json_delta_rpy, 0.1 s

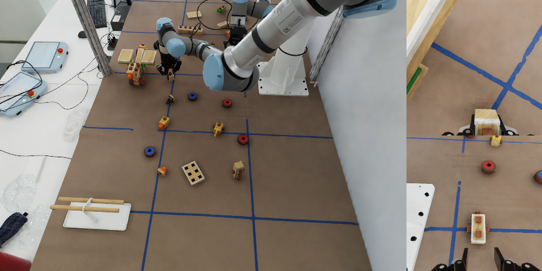R 260 -59 79, 2 47 -88, 100 1 3, 45. L 609 54 37, 0 1 -100, -87 -49 -1, 32. Camera 385 1124 1007, 2 -57 -82, -100 -4 0

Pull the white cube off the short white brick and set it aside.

{"right": {"grip": 0.52}, "left": {"position": {"x": 0.3, "y": 0.2, "z": -0.9}, "grip": 0.00}}
